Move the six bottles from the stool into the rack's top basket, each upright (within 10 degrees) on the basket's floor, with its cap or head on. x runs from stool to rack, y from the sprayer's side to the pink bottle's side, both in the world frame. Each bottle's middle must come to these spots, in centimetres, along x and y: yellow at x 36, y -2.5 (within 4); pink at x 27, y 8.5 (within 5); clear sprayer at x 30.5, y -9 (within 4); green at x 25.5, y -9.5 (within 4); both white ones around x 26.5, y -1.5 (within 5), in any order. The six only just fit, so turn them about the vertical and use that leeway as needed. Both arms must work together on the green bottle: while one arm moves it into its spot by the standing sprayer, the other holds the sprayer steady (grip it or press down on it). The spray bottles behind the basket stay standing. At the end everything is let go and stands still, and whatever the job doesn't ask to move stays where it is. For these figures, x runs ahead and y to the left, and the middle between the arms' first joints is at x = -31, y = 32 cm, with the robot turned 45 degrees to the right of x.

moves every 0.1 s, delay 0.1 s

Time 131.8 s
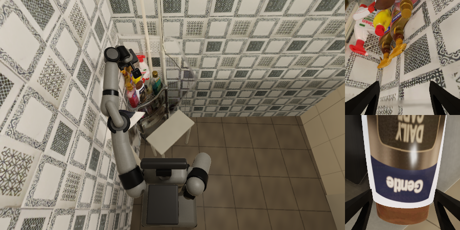C562 R530925304494599508582500557073e526792278 L435687432470586541421502438059e446665331

R503501481499507499490
R502500483499507499490
R502500482499507499490
R502501482499507500490
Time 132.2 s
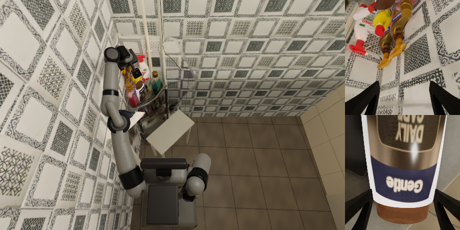C562 R531925300495600509586500551070e525791276 L435687432470586541421502438059e446665331

R502501481499508500460
R503501477498508499460
R502501478497505499460
R501500472496505500460e502498488
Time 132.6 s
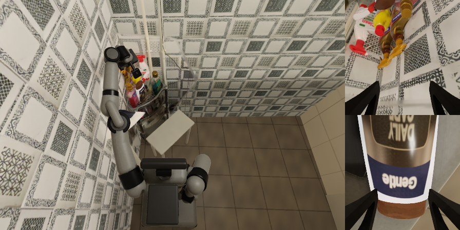C562 R532923300497599512590498543054e524791273 L435687432470586541421502438059e446665331

R500500500500500500500
R500500500500500500518
R498502504500501500528
R498501504500501500517
